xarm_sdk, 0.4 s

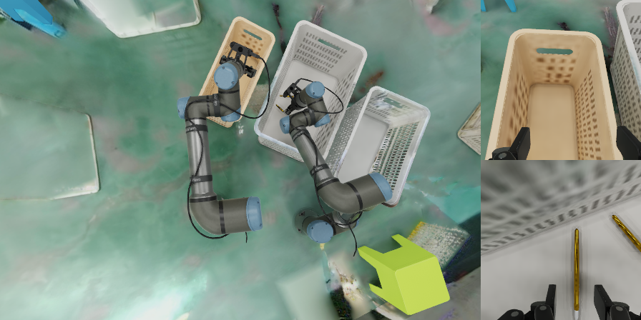R 622 -37 100, -6 14 -99, 83 -54 -13, 42. L 695 263 398, 54 -14 -83, -24 -97 1, 87. Camera 258 250 1434, 3 -5 -100, 17 -98 6
right.set_servo_cartesian([621.5, -37.3, 99.5, -172.6, -4.8, 56.2])
right.set_gripper_position(405)
left.set_servo_cartesian([695.0, 262.7, 398.1, 179.0, -33.8, -13.3])
left.set_gripper_position(845)

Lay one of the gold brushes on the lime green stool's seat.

right.set_servo_cartesian([621.1, -37.6, 72.6, -172.6, -4.8, 56.3])
right.set_gripper_position(269)
left.set_servo_cartesian([695.0, 262.6, 398.1, 179.1, -33.9, -13.3])
left.set_gripper_position(848)
